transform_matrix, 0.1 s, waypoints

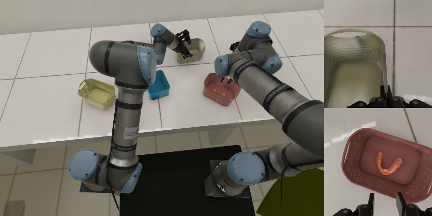R 440 -300 174, 2 11 -99, -24 -96 -12, 35. L 716 -147 71, 20 -64 -74, -97 -23 -7, 3. Camera -160 -6 940, 49 3 -87, 3 -100 -1
right matrix: 0.972 -0.236 0.019 0.440 -0.237 -0.965 0.114 -0.300 -0.009 -0.116 -0.993 0.174; gripper: 0.035
left matrix: 0.126 -0.971 0.203 0.716 -0.735 -0.229 -0.638 -0.147 0.666 -0.068 -0.743 0.071; gripper: 0.003

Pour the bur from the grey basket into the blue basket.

right matrix: 0.971 -0.236 0.023 0.440 -0.237 -0.965 0.116 -0.300 -0.005 -0.118 -0.993 0.176
left matrix: 0.125 -0.971 0.202 0.716 -0.736 -0.227 -0.637 -0.147 0.665 -0.069 -0.744 0.073; gripper: 0.001
